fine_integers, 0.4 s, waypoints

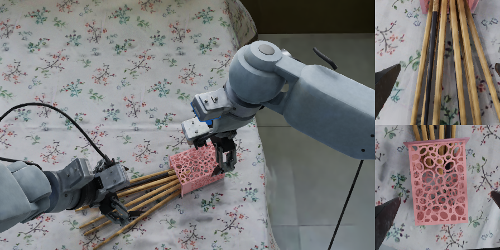R 486 -29 83, -9 30 -95, 97 26 -1, 101. L 445 119 30, 16 -61 -77, -97 -25 0, 101. Camera 95 59 1132, 40 -6 -91, -14 -99 0
48564,-2922,8332,-17560,-22779,-2700,10140,44502,11875,2985,20800,-16033,7417,10140

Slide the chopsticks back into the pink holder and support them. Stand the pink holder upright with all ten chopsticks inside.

47203,-1241,6513,-17186,-23218,-2576,10140,43403,11780,1474,21120,-15696,7610,10140
